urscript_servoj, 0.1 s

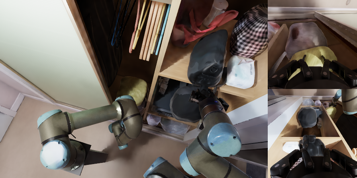R joints 69 -133 137 -140 -75 -14, 404 -242 1346, 72 0 -69, 1 100 0, 55. L joints 39 26 81 -220 -50 -37, 512 151 472, 68 18 -71, 0 97 25, 62. Camera 82 -30 2010, 36 11 -93, 28 -96 0
servoj([1.1963, -2.3172, 2.3975, -2.4387, -1.3134, -0.2494]) # right
rq_move(96) # right
servoj([0.6750, 0.4486, 1.4195, -3.8320, -0.8721, -0.6398]) # left
rq_move(75) # left

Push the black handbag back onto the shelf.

servoj([1.2052, -2.2830, 2.4398, -2.5309, -1.3167, -0.2383]) # right
rq_move(103) # right
rq_move(76) # left
